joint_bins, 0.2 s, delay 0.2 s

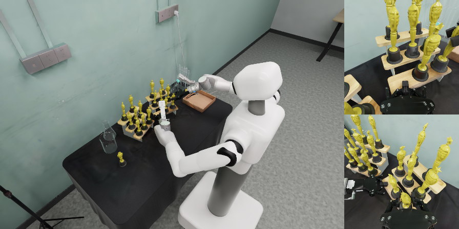R joints 40 46 -43 -90 51 37 9, 597 -166 175, 70 49 -52, 58 -81 3, 29. L joints -41 12 53 -60 -38 13 -4, 627 -50 71, 71 -60 -37, -64 -77 0, 0. Camera -118 752 1115, 45 -57 -69, -78 -62 0

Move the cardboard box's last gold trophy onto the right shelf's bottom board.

127 128 127 129 128 126 128 0 128 128 128 128 128 128 128 0
